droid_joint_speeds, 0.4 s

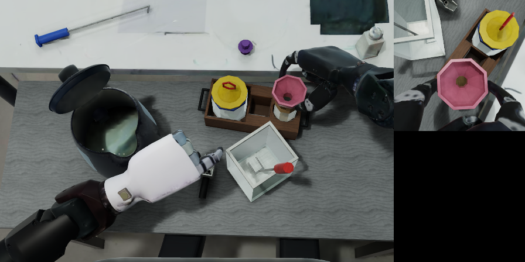R joints -83 -43 114 2 46 7 -18, 484 -91 51, -18 40 -90, 89 46 2, 56, tips -1 90 170, -4 165 181, -10 98 117, -31 99 119, -48 100 120. L joints -23 42 -47 -21 79 -6 15, 357 52 86, 62 -42 -66, 6 -82 57, 39, tips -8 109 159, -6 171 167, 8 110 110, 33 113 109, 41 115 111. Camera 148 -3 849, 31 9 -95, 5 -100 -8

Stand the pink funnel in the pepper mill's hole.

[-0.01, 0.01, 0.01, 0.00, 0.01, 0.00, 0.00, 0.80, 0.000, 0.000, 0.000, 0.000, 0.000, 0.000, 0.000, 0.000, 0.000, 0.000, 0.000, 0.000, 0.000, 0.000, 0.000, 0.00, 0.00, 0.00, 0.00, 0.00, 0.00, 0.00, 0.52, 0.000, 0.000, 0.000, 0.000, 0.000, 0.000, 0.000, 0.000, 0.000, 0.000, 0.000, 0.000, 0.000, 0.000, 0.000]
